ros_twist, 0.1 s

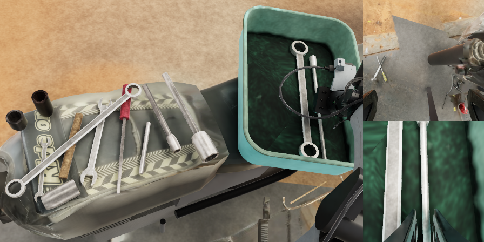R 388 -589 36, 54 -22 -81, -35 -94 3, 20. L 280 358 168, 46 1 -89, -1 -100 -1, 98. Camera 60 -7 752, 42 -24 -88, -26 -96 13

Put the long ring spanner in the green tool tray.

right_twist: {linear: {x: -0.029, y: 0.015, z: 0.118}, angular: {x: 0.06, y: 0.07, z: 0.00}}
right_gripper: {position: 0.020}
left_twist: {linear: {x: 0.000, y: 0.000, z: 0.000}, angular: {x: 0.00, y: 0.00, z: 0.00}}
left_gripper: {position: 0.098}
